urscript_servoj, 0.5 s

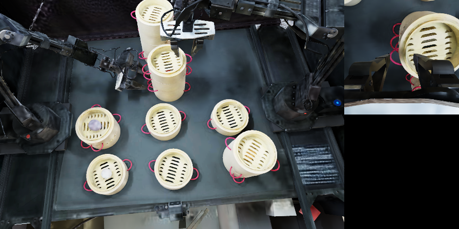R joints -19 10 -12 -1 90 75, 137 -73 223, 3 0 -100, 7 100 1, 37. L joints 43 17 44 77 -44 -34, 160 80 37, -17 -81 -56, 98 -21 1, 51. Camera -290 -3 778, 37 -2 -93, -8 -100 -2
servoj([-0.3371, 0.1788, -0.2102, -0.0249, 1.5678, 1.3152]) # right
rq_move(103) # right
servoj([0.7547, 0.3048, 0.7657, 1.3475, -0.7621, -0.5931]) # left
rq_move(44) # left

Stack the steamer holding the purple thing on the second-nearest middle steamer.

servoj([-0.0519, -0.1079, 0.3234, -0.3749, 1.0881, 1.1842]) # right
rq_move(98) # right
servoj([0.4093, -0.2123, 1.0422, 1.1716, -0.0174, -0.9424]) # left
rq_move(45) # left
